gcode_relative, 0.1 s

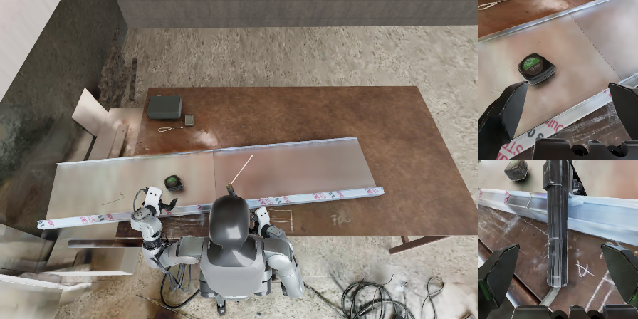R 174 -48 72, 56 69 -46, 57 -72 -39, 82. L 221 286 178, 76 -30 -57, -35 -94 2, 82. Camera -145 -18 1160, 49 1 -87, 3 -100 1

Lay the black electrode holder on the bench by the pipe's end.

T1 G91 G1 X0.2 Y-0.5 Z-0.3
